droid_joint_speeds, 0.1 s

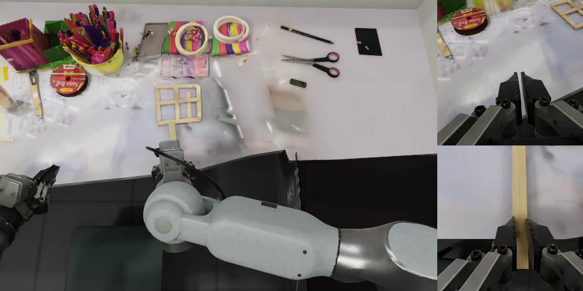R joints 1 73 -61 89 118 -14 69, 542 60 44, 49 6 -87, 13 -99 1, 14. L joints -7 -7 76 -114 -82 1 -18, 505 311 121, 76 -20 -62, -26 -97 0, 3. Camera 322 -13 854, 31 -4 -95, -1 -100 4

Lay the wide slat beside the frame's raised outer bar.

[-0.05, 0.09, -0.01, -0.03, -0.04, 0.15, 0.10, 1.00, 0.00, 0.00, 0.00, 0.00, 0.00, 0.00, 0.00, 0.97]
